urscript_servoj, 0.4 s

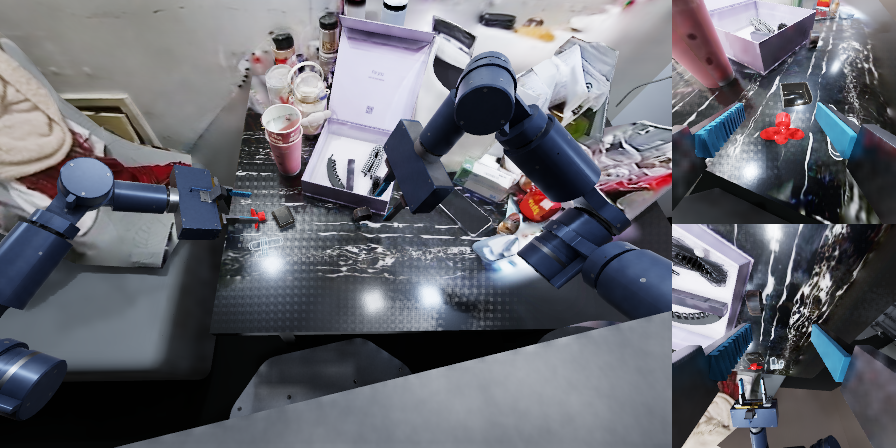R joints 143 -85 47 85 56 -104 -36, 481 -202 133, -2 34 -94, -100 -4 1, 56. L joints -119 -90 123 -66 -64 61 66, 579 89 63, 10 -81 -57, -99 -13 0, 69. Torso joints 567. Base. Head -12 62. Camera 152 -16 705, 47 -12 -88, -21 -98 2
servoj([2.5005, -1.4821, 0.8133, 1.4855, 0.9823, -1.8162, -0.6301]) # right
rq_move(100) # right
servoj([-2.0683, -1.5648, 2.1506, -1.1597, -1.1150, 1.0631, 1.1466]) # left
rq_move(62) # left
set_torso([0.567])
set_base([0.000, 0.000, 0.0000])
set_head([-0.2074, 1.0831])

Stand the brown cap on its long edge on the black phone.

rq_move(102) # right
servoj([-2.0684, -1.5505, 2.1593, -1.2165, -1.1043, 1.0839, 1.0930]) # left
rq_move(63) # left
set_base([0.000, 0.000, -0.0001])
set_head([-0.2065, 1.0809])
